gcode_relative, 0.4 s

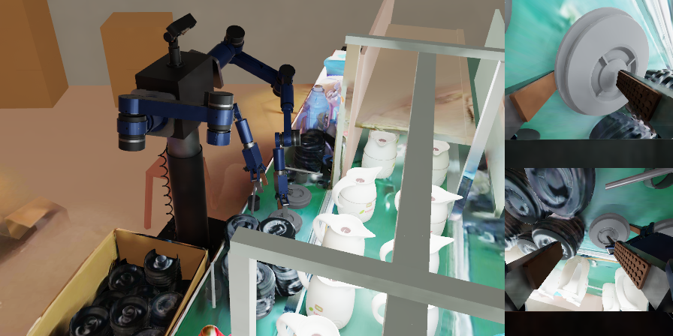R 361 -91 210, 40 -17 -90, -7 97 -22, 68. L 426 -16 33, 21 -34 -92, 49 -78 40, 73. Base. Camera 823 -1441 1283, -29 77 -56, 94 35 0

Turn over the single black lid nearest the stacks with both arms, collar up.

T1 G91 G1 X0.0 Y0.0 Z0.0 A0.0 B0.0 C0.0 S69.9
T2 G91 G1 X1.5 Y-1.2 Z2.7 A0.0 B-0.3 C-10.2 S74.3
